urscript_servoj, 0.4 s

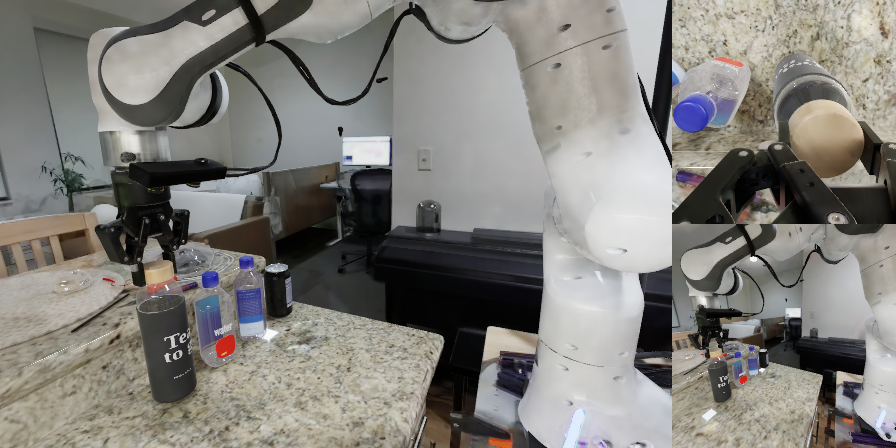R joints 5 17 14 -102 -3 119 22, 603 196 220, -1 1 -100, 1 100 1, 50. Camera 117 538 420, 42 -87 -24, -90 -43 -2
servoj([0.0911, 0.2919, 0.2423, -1.7802, -0.0575, 2.0761, 0.3874])
rq_move(109)

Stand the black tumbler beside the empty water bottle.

servoj([0.0901, 0.2811, 0.2385, -1.8105, -0.0722, 2.1063, 0.3834])
rq_move(21)
